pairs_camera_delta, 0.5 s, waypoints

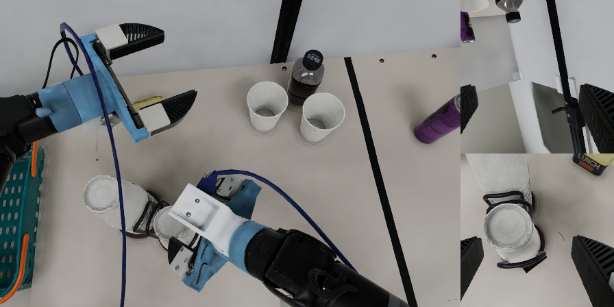R -59 106 525, -54 -5 84, 53 -80 29, 84. L -87 -132 486, 81 -43 40, -49 -87 8, 95. Camera 720, -1 -32 -95

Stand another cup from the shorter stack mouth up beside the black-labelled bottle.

R: position x=-14 y=+16 z=-5 rotation rx=+0.4 ry=-0.5 rz=-5.1 grip=+1 | L: position x=+0 y=+0 z=+0 rotation rx=+0.0 ry=+0.1 rz=+0.0 grip=+1
